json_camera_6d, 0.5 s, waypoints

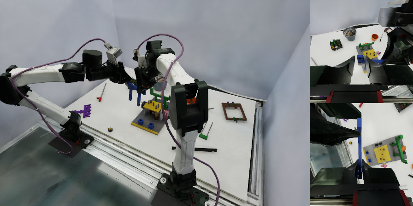R -74 -63 776, -60 31 74, 70 -24 67, 10. L -141 -135 804, 70 -26 66, 70 41 -58, 37. Camera 692, -1 -77 -63
{"right": {"position": [-0.074, -0.063, 0.776], "rotation": [-0.388, -0.919, 0.073, 0.700, -0.243, 0.672], "gripper": 0.010}, "left": {"position": [-0.141, -0.135, 0.804], "rotation": [0.119, -0.874, -0.470, 0.700, 0.410, -0.585], "gripper": 0.037}}

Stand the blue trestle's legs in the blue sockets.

{"right": {"position": [-0.061, -0.048, 0.789], "rotation": [-0.501, -0.859, -0.103, 0.590, -0.426, 0.685], "gripper": 0.000}, "left": {"position": [-0.152, -0.135, 0.785], "rotation": [0.177, -0.869, -0.463, 0.665, 0.452, -0.594], "gripper": 0.037}}
